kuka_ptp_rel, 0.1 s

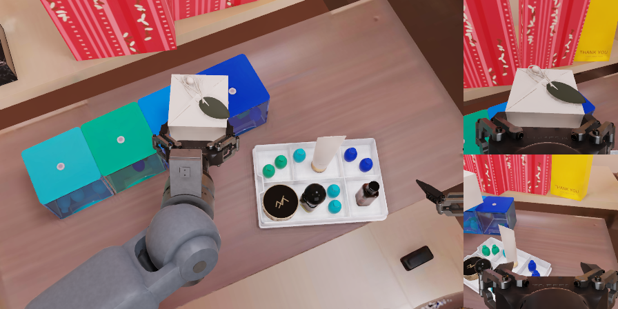R joints -118 70 70 135 26 -28 -31, 300 -331 210, 78 23 -58, 28 -96 0, 103. L joints 23 -45 39 -123 -76 21 -58, 500 41 212, 80 -26 -54, -31 -95 0, 98. Camera 114 98 1044, 34 -11 -93, -29 -96 0

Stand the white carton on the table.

L: PTP_REL {A1 0.86, A2 3.54, A3 0.24, A4 -2.09, A5 0.68, A6 -0.53, A7 1.76}
L: GRIP(87.4)
